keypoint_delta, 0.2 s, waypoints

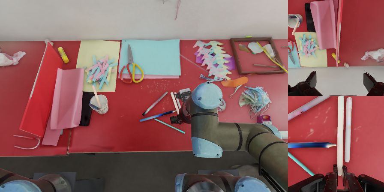R 170 740 209, -1 100 6, 97 0 25, 10. L -407 347 295, -1 89 45, -100 -1 0, 87. Camera 754, 1 91 41, 100 -1 0

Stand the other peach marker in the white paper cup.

R500475500510500503490500497
